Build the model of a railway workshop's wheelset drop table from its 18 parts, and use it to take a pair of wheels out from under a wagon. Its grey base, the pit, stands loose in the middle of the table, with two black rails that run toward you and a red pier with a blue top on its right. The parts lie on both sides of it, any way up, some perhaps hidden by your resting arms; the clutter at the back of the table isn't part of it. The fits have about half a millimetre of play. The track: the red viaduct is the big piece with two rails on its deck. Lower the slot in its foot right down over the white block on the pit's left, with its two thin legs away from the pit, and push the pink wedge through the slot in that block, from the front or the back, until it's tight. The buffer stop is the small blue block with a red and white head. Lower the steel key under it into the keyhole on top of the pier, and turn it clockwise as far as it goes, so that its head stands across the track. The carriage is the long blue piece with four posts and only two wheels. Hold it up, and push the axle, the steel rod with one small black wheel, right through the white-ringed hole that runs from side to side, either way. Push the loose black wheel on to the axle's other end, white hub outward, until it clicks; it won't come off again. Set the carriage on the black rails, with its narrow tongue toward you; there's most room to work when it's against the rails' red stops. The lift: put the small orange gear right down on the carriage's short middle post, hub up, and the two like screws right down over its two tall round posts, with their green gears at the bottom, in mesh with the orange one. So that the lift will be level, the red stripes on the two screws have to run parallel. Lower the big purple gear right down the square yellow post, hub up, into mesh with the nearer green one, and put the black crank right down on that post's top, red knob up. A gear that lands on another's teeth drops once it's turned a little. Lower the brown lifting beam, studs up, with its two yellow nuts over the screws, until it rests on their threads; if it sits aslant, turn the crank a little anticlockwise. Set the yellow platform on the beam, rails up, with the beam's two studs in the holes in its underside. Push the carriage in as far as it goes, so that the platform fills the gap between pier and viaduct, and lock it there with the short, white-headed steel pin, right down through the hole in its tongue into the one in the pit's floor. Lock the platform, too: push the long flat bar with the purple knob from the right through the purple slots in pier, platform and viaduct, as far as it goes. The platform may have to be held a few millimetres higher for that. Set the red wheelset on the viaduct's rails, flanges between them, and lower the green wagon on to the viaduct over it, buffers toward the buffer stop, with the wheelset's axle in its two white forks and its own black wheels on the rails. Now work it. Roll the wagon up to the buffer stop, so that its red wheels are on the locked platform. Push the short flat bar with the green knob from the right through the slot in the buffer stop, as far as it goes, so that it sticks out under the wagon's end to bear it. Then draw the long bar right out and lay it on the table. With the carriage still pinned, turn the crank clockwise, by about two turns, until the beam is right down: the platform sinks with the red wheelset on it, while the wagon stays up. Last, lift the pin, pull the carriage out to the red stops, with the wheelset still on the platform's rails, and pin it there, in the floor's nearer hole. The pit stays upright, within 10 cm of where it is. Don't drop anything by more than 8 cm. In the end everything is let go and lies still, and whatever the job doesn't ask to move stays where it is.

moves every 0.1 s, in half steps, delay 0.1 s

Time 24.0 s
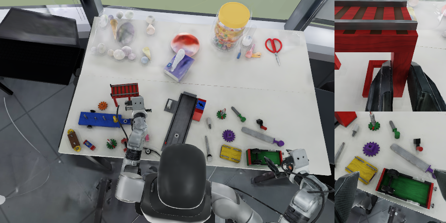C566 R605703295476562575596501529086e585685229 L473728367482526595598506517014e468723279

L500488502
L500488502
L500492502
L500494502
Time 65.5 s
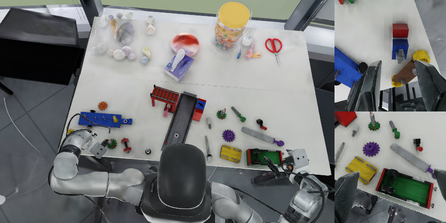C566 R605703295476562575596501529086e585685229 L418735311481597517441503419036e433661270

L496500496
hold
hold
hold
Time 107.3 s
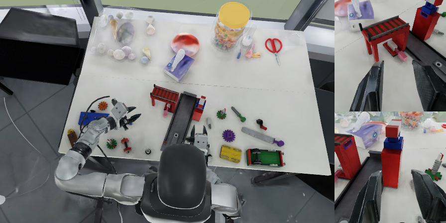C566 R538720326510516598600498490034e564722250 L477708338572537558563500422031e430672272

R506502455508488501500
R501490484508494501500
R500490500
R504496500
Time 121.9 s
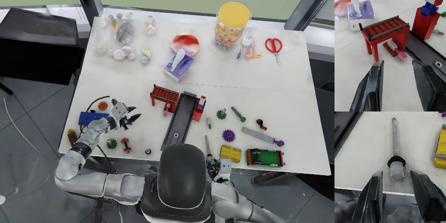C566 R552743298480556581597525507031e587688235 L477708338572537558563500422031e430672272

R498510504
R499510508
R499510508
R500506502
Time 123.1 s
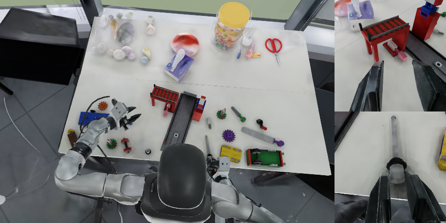C566 R552745299481556580597525506016e587691236 L477708338572537558563500422031e430672272

R500468498500500500492
R498448500
R497436506
R497452508
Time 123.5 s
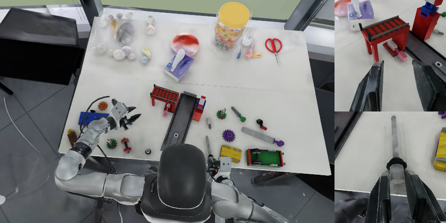C566 R552740298481558579597524505016e588686237 L477708338572537558563500422031e430672272

R497472510
R499488510
R499492506
R498494504
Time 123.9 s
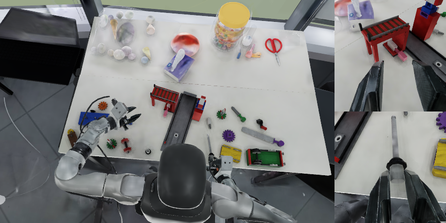C566 R552736298481557580597525505016e590683238 L477708338572537558563500422031e430672272

R498494504
R498496504
R498496502
hold
hold
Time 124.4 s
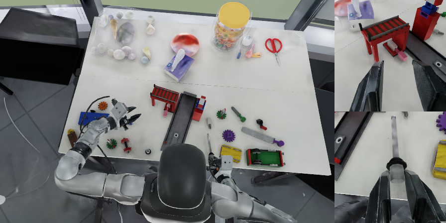C566 R552736299481557580597525505016e590683238 L477708338572537558563500422031e430672272

hold
hold
L502506502499504508540
L503510506495506516540
L499522506491510529533
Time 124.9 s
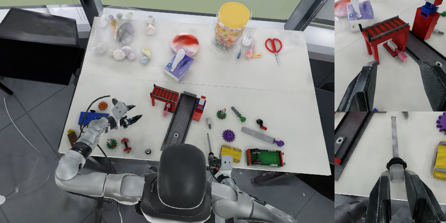C566 R552736299481557580597525505016e590683238 L478708339573538557561502421054e430673273

L490534505485512537514
L482538504484512542505
L474542502482512542500
L470542503484512544500
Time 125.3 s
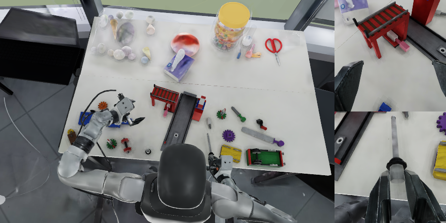C566 R552736299481557580597525505016e590683238 L478711340568554549553509416077e431675277

L468540505484512544500
L464538503484510544500
L462536503486510543500
L458536502486512543500
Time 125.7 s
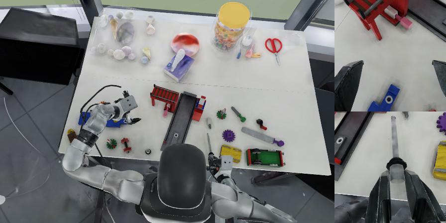C566 R552736299481557580597525505016e590683238 L474716341557573538542514410077e433677283

L456532504486512543500
L452530504486512543500
L450530503486512543500
L446528503488512543500
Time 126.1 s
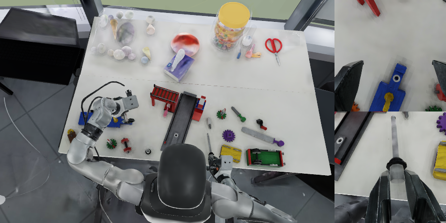C566 R552736299481557580597525505016e590683238 L467721341540587527530515406077e435678288

L444526503488514543500
L442524503490516543500
L440524504490516543500
L438522504490514541500
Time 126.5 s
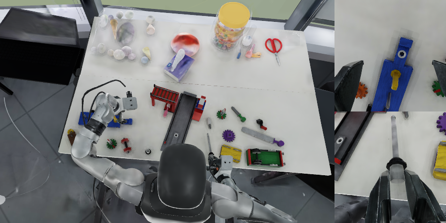C566 R552736299481557580597525505016e590683238 L458725341520596517518514403077e437678292

L436520504490514541500
L432520502490516543500
L430518502490516543500
L432516502490516539500
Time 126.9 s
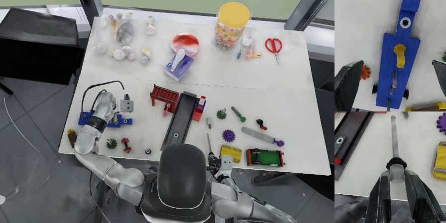C566 R552736299481557580597525505016e590683238 L446730341498600510506510401077e439678295

L438512504491512533500
L448508503494510527500
L464502503498508520500e507488507
L474504504499506514500e505488508
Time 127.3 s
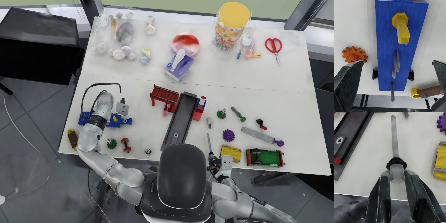C566 R552736299481557580597525505016e590683238 L437732340480598505497504400077e440679296

L482510504499502508500
L484516499498500504500
L490512503500502504500
L488512501
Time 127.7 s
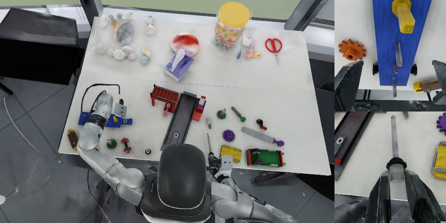C566 R552736299481557580597525505016e590683238 L433734341475597505495503400077e441678297

L488512503498502504500
L488512503499502506500
L490508503
L490502503
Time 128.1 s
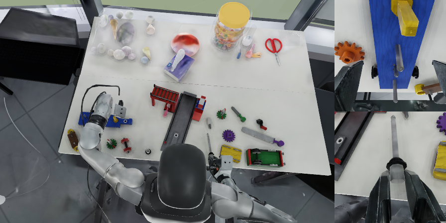C566 R552736299481557580597525505016e590683238 L432736341474597504494502400077e441679297

L494498503
L496498502
L496498502
L496498502
L498498502
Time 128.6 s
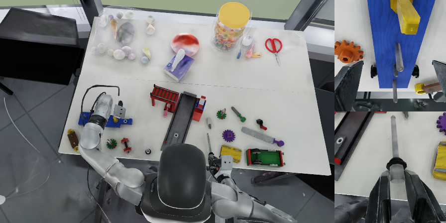C566 R552736299481557580597525505016e590683238 L431737341473596504494502400077e441680297

L498496502
L500496504
L500498504
L500498502
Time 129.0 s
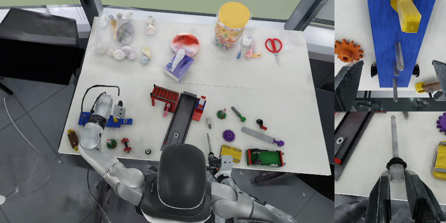C566 R552736299481557580597525505016e590683238 L431736341472596504494502400077e441680297

hold
hold
L498512500
L494524499
L494522497
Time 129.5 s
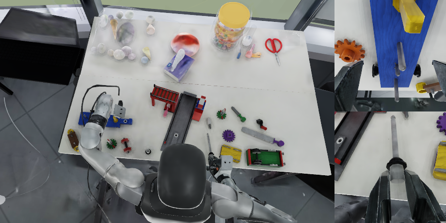C566 R552736299481557580597525505016e590683238 L431737341473596505493503400077e442680298

L491522495
L491522495
L491524495
L491522495
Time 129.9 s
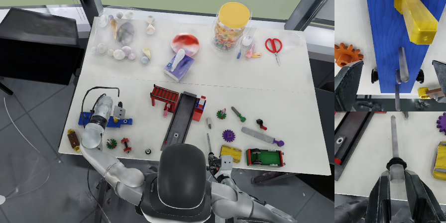C566 R552736299481557580597525505016e590683238 L430740341472596505493503400077e442681298

L493516495
L493516495
L493520495
L493518495
